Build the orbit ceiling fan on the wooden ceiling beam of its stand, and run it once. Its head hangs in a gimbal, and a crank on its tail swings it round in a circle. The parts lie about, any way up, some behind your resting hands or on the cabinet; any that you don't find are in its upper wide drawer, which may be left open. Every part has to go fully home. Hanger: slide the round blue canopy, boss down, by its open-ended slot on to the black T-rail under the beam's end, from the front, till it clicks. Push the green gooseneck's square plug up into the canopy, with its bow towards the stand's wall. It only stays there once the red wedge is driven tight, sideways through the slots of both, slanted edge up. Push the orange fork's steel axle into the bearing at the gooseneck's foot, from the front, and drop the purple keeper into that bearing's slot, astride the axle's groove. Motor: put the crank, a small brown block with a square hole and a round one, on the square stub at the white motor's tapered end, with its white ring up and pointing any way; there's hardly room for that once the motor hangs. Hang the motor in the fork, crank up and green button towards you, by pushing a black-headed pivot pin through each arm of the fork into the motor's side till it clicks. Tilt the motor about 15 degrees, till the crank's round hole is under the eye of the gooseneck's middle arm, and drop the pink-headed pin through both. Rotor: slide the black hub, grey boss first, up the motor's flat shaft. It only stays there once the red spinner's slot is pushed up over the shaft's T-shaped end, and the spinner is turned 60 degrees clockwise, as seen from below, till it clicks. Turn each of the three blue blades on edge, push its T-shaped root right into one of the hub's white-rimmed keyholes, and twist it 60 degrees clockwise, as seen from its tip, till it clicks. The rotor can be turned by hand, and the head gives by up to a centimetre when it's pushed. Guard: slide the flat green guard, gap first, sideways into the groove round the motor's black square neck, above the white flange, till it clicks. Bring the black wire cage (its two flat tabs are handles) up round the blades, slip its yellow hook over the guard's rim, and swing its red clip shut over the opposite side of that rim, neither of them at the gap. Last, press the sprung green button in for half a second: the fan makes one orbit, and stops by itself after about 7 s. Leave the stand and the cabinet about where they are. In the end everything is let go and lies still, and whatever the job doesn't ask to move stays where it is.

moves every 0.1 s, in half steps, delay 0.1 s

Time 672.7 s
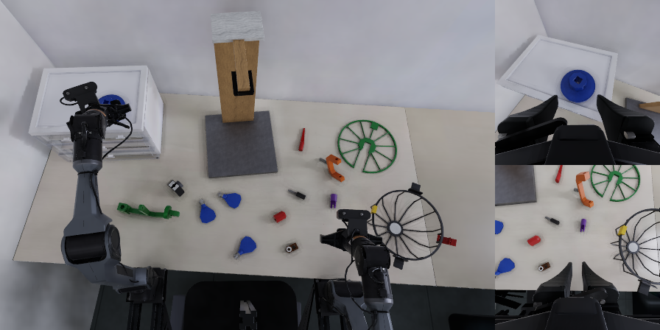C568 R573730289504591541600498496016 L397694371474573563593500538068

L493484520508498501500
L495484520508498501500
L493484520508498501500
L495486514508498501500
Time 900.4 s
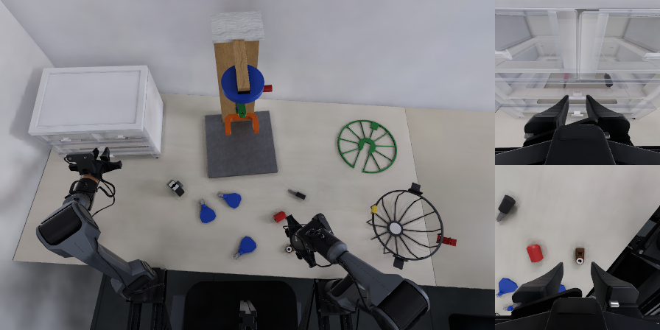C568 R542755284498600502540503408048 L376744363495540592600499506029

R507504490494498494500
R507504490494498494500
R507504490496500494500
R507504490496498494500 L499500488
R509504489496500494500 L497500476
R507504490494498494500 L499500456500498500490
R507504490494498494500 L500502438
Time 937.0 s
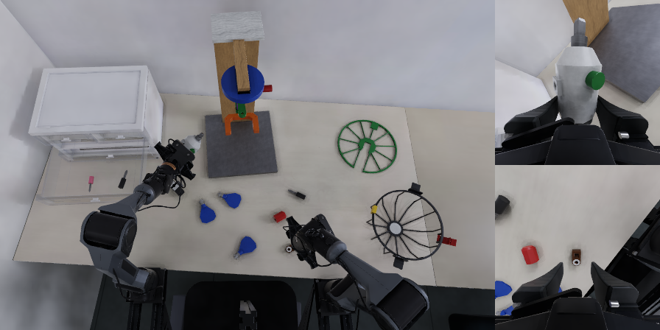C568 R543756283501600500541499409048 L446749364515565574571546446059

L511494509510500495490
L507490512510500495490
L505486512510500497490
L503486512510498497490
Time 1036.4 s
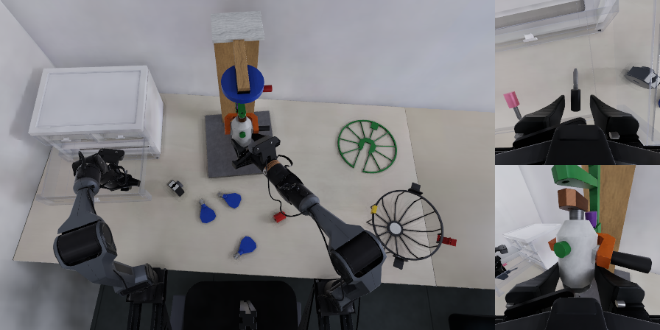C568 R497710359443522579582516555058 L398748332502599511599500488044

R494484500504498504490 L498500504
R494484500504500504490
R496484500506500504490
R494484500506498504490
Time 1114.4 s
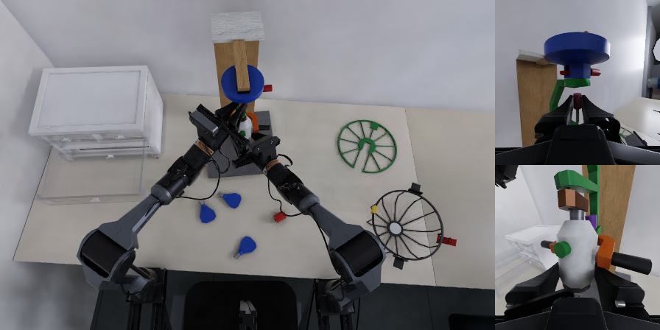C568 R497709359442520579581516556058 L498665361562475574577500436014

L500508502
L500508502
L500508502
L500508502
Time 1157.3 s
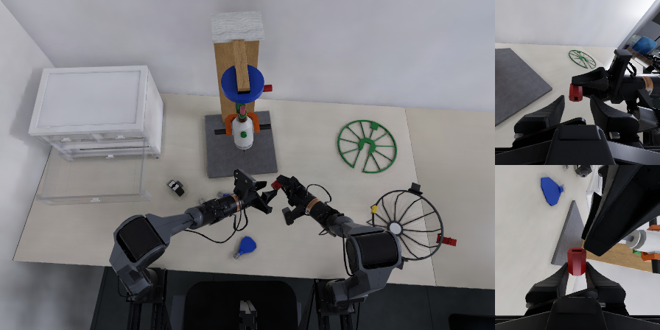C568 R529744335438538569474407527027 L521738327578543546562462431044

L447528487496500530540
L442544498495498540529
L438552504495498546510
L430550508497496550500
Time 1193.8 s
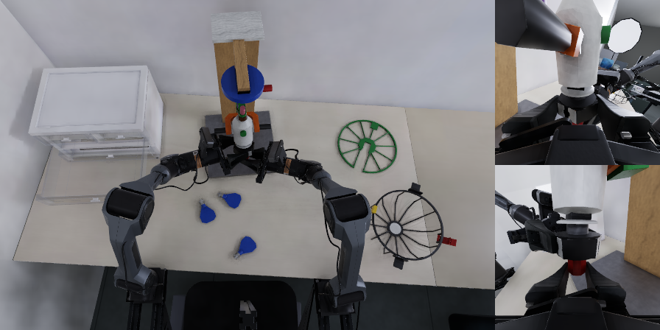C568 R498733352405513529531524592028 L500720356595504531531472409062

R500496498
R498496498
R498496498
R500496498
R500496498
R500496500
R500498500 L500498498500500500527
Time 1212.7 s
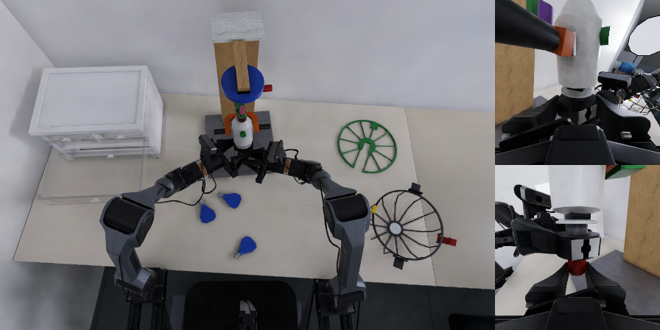C568 R498734352405514529532524592027 L500720356585507552552473419062

R500498496 L500506498
R500496496 L498506498
R500496496 L498506498
R500496496 L500506498
R500498496 L500506498
R500496496 L498506498
R500498496 L498506498
R500498498 L500506498500506500490
R500496496 L498506496500512498490
R500496496 L498506496502516498490
R500496496 L498506496502518496490
R500496496 L498506496502520496490
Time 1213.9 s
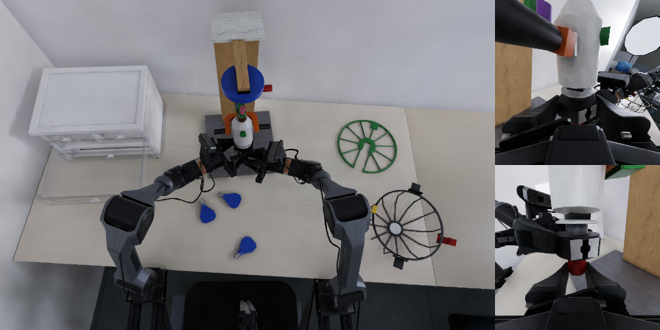C568 R498734353406514530532524592028 L500720356588506547547473416062

R500496494 L498506496502520496490
R500496494 L498506494500514498490
R500496494 L498506494500508498490
R500496494 L498506494
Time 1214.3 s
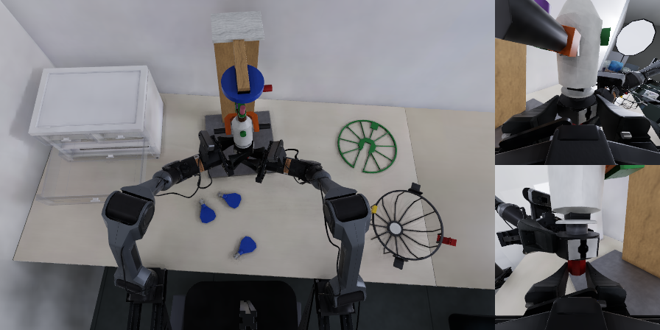C568 R498734353406514530533524592028 L500720356591504541541473413062

R500496494 L498506494
R500496494 L498506496
R500496494 L498506496
R500496494 L498504496
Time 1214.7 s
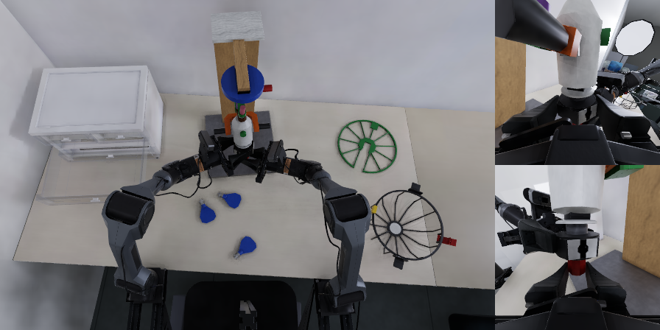C568 R498734353406514530533524592028 L500720356591504541540473413062

R500496494 L498504496
R498496494 L498506496
R498496494 L498506496
R498496494 L498506496
R498496496 L498504496
R498496496 L498504496
R500502498 L498508500
R500508500500500500490 L500510502500500500490
R500506500500500500520 L500508502500500500530
R500506500500500500520 L498508502500500500530
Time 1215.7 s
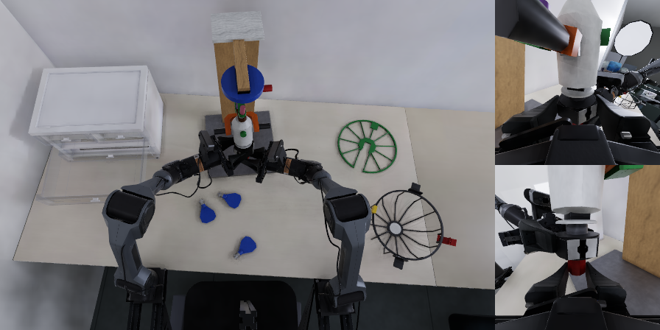C568 R498734353406514530532524592032 L500720356592503540539473412067

R500508500500500500515 L498510500500500500523
R498524504500502494500 L498504504500496502505
R498532506497504490500 L500502504
R496534506497504490500 L500502504
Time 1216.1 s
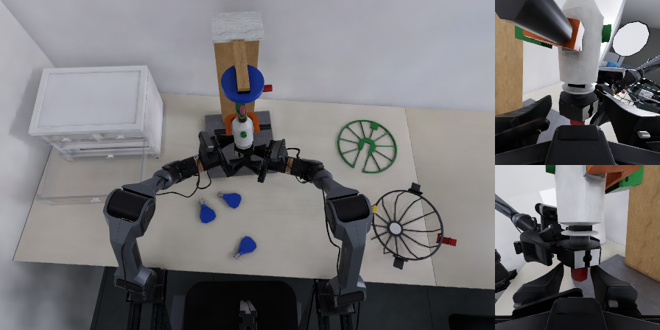C568 R499730352404509528529524593046 L500721355592503539538472412090

R496534506497504490500 L500502504
R496534506497504490500 L500502504
R496534506497504490500 L498502506
R508534503495504486500 L490500503
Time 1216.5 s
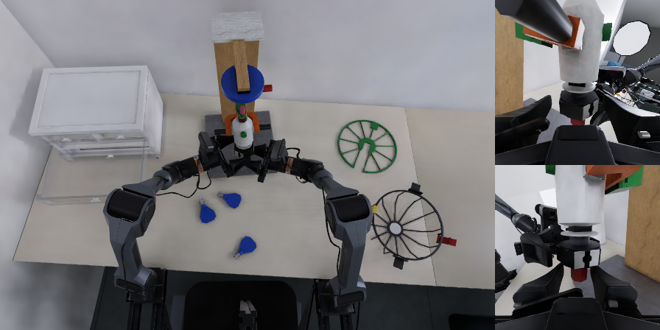C568 R499730352404509528529524593046 L499722356592503539539472412090

R518534501495504484500 L484498497498498502500
R536532494493502478500 L473498490498500504500
R547536489492502474500 L465494486
R553540485488502471500 L461494482498502506500
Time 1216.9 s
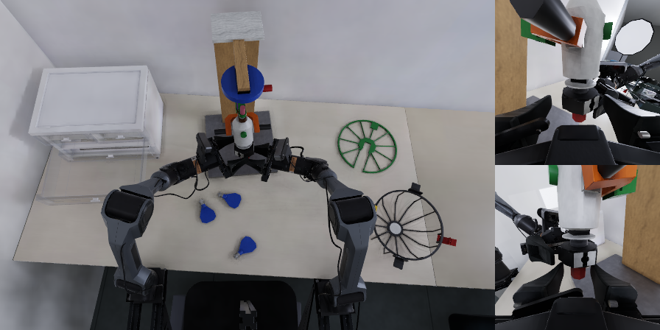C568 R502728352404512527529523593046 L497723355591505540540472413090

R549542487488502473500 L463494480
R541544489488502475500 L467492480498504504500
R530546494491504479500 L477492483
R516546499493506482500 L481492485
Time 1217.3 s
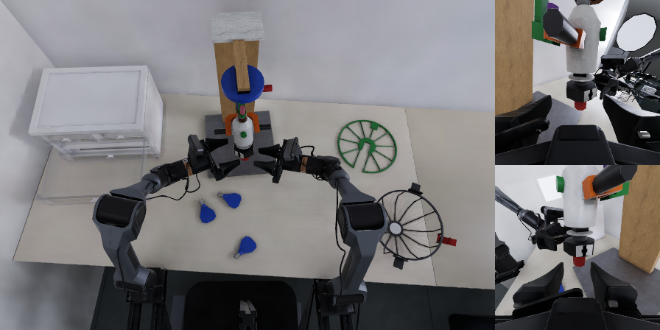C568 R510727349405520524529524593046 L490723353591509540541473413090

R506546502495506484500 L483490487
R502544506495506486500 L483490487498502500500
R502544506495506486500 L485490489
R502544508495506488500 L485492489
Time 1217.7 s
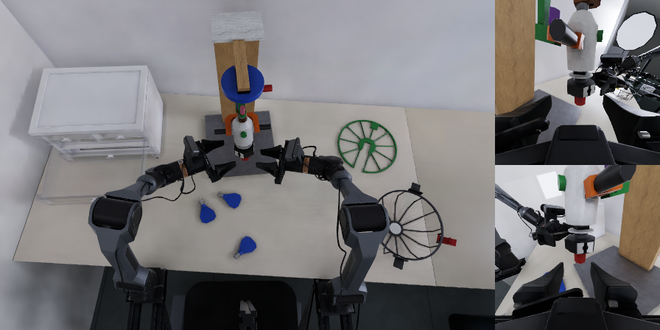C568 R511727348405521523528524593046 L487723351591510540541473413090

R502544508495508488500 L483492489498502500500
R502542508497508488500 L487492489
R502544508497508488500 L494490492
R502544508495508488500 L498492494
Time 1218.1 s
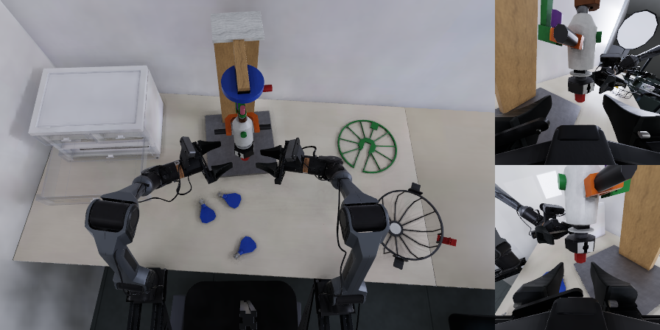C568 R511728348405522523528524593046 L485723350591511540541473413090

R503542510495508488500 L500492494
R503542510495508488500 L500492496
R503542510495508488500 L500492496
R503542510497508488500 L500490496
R503542510497508488500 L500490496
R503540510497508488500 L500490496
R503540510497508488500 L500490496
R503540512497508488500 L500492496
R503540512497508488500 L500494498
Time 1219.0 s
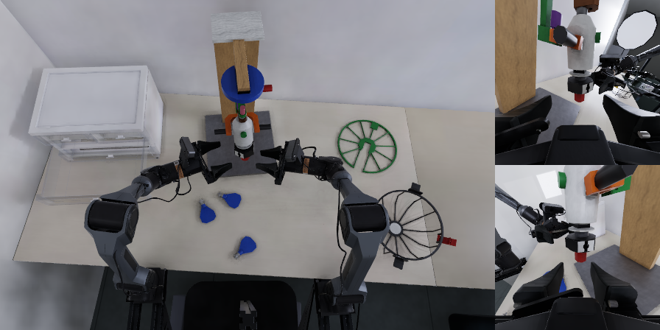C568 R511728347405522523528524593046 L485722350591511539541473413090

R503538512497508488500 L500496498
R503538512497508488500
R503540512497508488500
R503538512497508488500
R503538512497508488500
R503540512497508488500
R503540512497508488500
R503540512497508488500
R503538512497508488500 L502502498
R503538512497508488500
R503538512497508488500
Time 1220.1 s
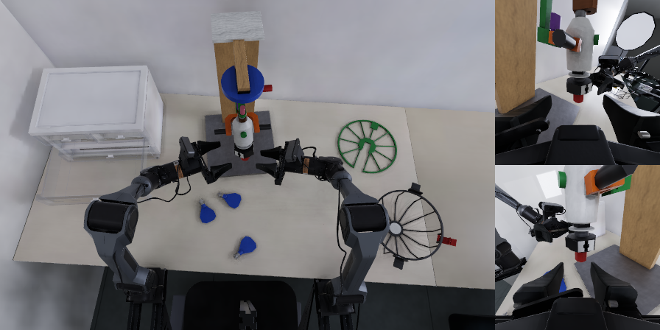C568 R511728347405522523528524593046 L485722349592510539540472413091

R503538512497508488500
R503538514497508488500
R503536514497508488500
R503536514497508488500
R503536514497508488500
R503536514497508488500
R503536514497508488500
R505534514497508488500
R507532516499508488500
R507528516499510488500
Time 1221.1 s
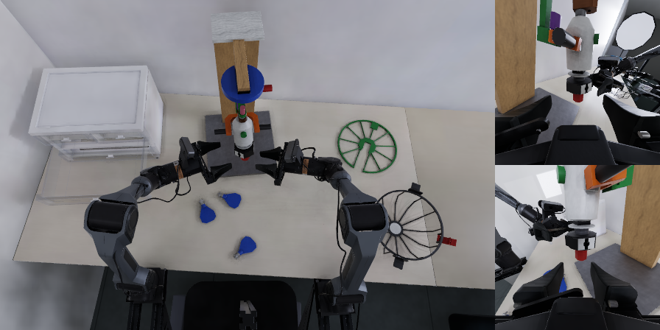C568 R511729347405522522528525593046 L485722349592510539540472413091

R509526515499510488500
R509524517499510488500
R509522519499510490500
R509522519499510490500
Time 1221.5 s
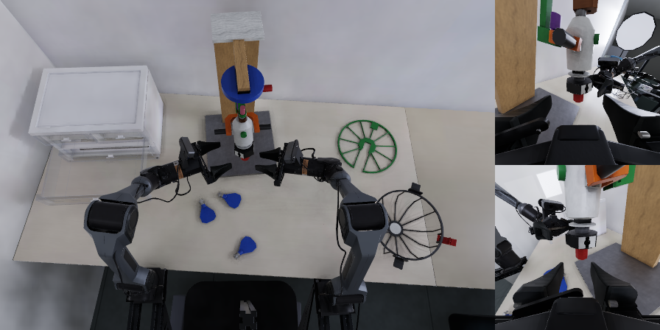C568 R511730347405523522528525593046 L485722349592510539540472413091

R509522519501510488500
R509522519501510488500
R509522519499510490500
R509522519499510490500
R509522519499510490500
R509522519499510490500
R509520519499510490500
R509520519501510490500
R509518517501510490500
R509518517499510490500
R507518516499508490500
R507518516499508490500
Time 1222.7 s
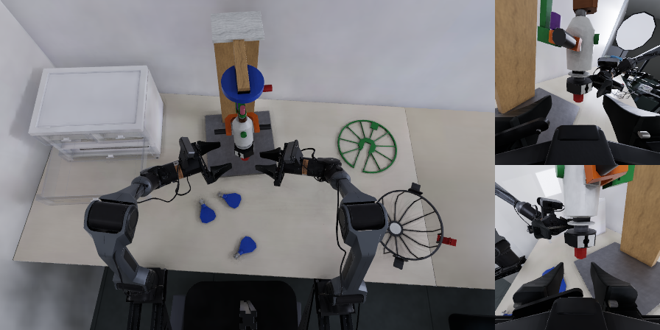C568 R511731347405523523528525593046 L485722349592510539540472413091

R507516516500508492500
R507516516500508492500
R507516516500508492500
R507516516500508492500
R507516516500508492500
R507514514500508492500
R505508510500506494500
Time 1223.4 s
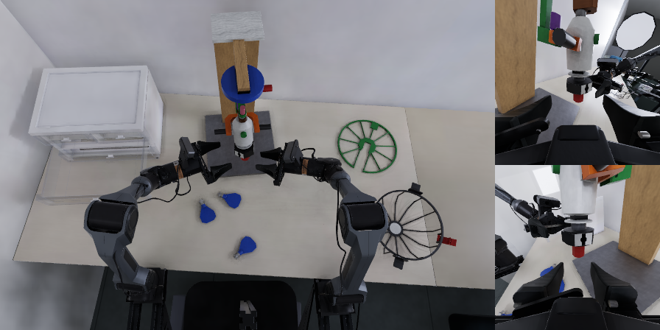C568 R511732348406525524531524592046 L485722349592510539540472413091

R502504504
hold
hold
hold
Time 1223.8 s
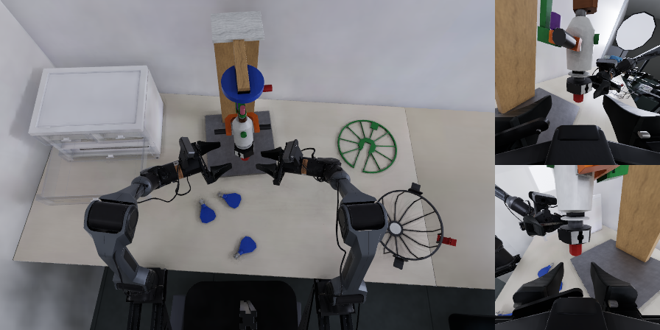C568 R512733349407527526532524592046 L485722349592510539540472413091

hold
hold
hold
R500496500
R498494500
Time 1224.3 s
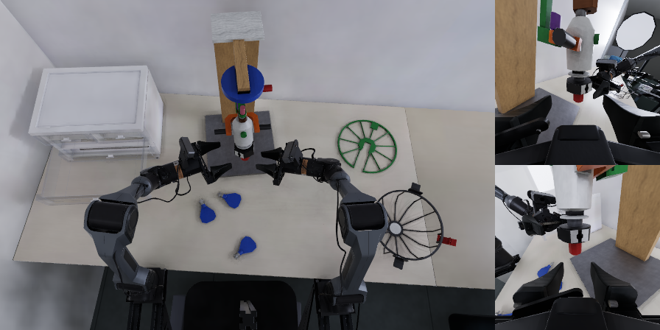C568 R512733349408528526533524591046 L485722349592510539540472413091

R500496500
hold
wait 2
R487512477498500494500 L500488504504494504500
R471524454495502488500 L500478508508486507500
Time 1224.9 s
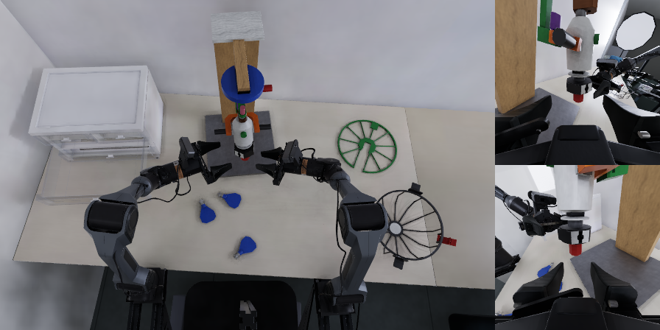C568 R512733348408528526533524591046 L485722349591510539540472413091

R460534436493502484500 L501470514511478511500
R471526454495502488500 L499484514507480512500
R479526453497502486500 L493488514505476514500
R485530445497502482500 L489486513505474514500
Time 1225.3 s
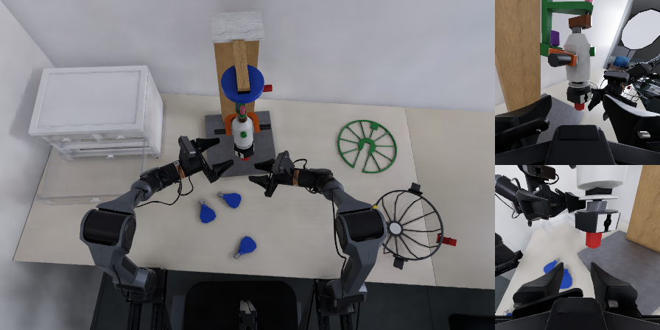C568 R506738339410536525535526590046 L485716350588510547548479415091

R484538433497502478500 L487478511505470516500
R487528453497500484500 L489488511503478512500
R497530452499500484500 L482490501499476512500
R505534446499502482500 L475490492495472512500
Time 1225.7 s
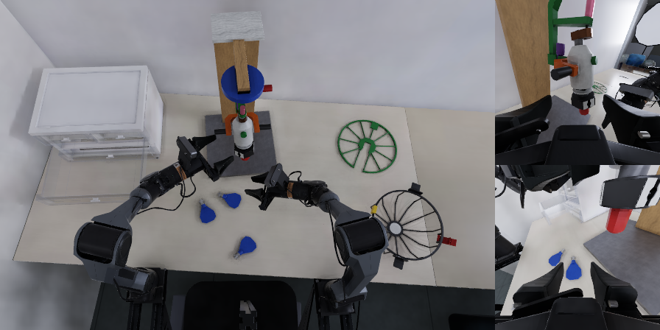C568 R504743328415546525539524589046 L484711351580512559560485421091

R508540435497502478500 L471488486495470512500
R506544432496502474500 L456490475489464515500
R508546433498502472500 L442494464483460515500
R503542450500508472500 L425498461479458515500
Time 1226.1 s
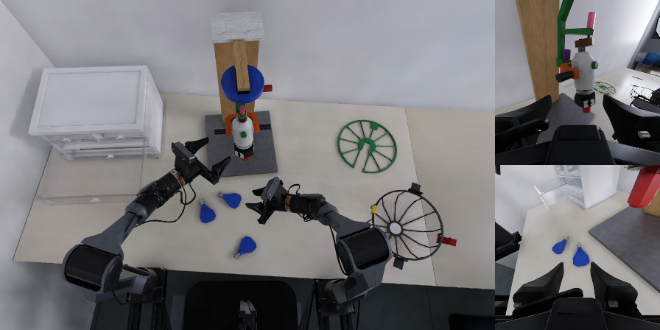C568 R505750317422558525543521588046 L478707346568518571573487433091

R498538466500510472500 L418500463479456515500
R497524486501508480500 L438504478483468511500
R490518505503512482500 L435504482483470511500
R481514517503516482500 L425502485483468513500
